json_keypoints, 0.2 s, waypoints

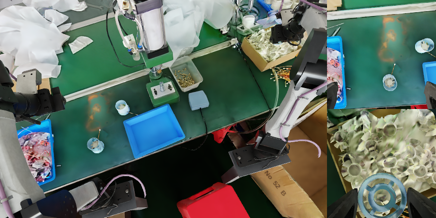R 412 -560 151, 47 -13 -87, -21 -98 3, 51. L 275 353 312, 49 1 -87, -1 -100 -1, 90. Camera -110 30 809, 46 -3 -89, -26 -96 -10
{"right": {"points": [355.0, -544.3, 255.6, 419.1, -525.1, 149.9, 404.2, -594.2, 151.9]}, "left": {"points": [216.3, 352.1, 416.8, 274.4, 298.2, 311.3, 275.2, 407.8, 312.7]}}

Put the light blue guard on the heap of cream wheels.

{"right": {"points": [356.3, -547.9, 254.0, 419.7, -527.6, 148.9, 405.9, -591.7, 148.6]}, "left": {"points": [216.2, 352.1, 416.9, 274.3, 298.2, 311.4, 275.0, 407.8, 312.8]}}
